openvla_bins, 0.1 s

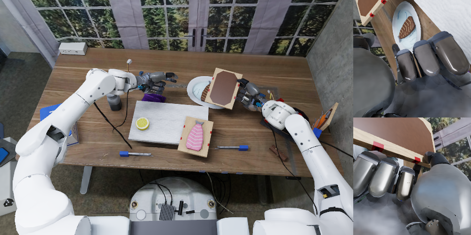R 276 -165 1023, -70 -65 30, -8 -34 -94, 8, tips -49 -152 232, -50 -168 231, -25 -143 134, -4 -144 128, 9 -151 122. L -7 -164 999, 98 18 12, -15 19 97, 35, tips -84 136 223, -82 179 223, -40 140 131, -21 144 128, -4 149 121. Camera 986, 1 -50 -86

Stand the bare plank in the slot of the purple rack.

119 129 122 137 125 130 0 128 128 128 128 128 128 128 128 128 128 128 128 128 128 128 132 126 124 136 129 133 101 128 128 128 128 128 128 128 128 128 128 128 128 128 128 128
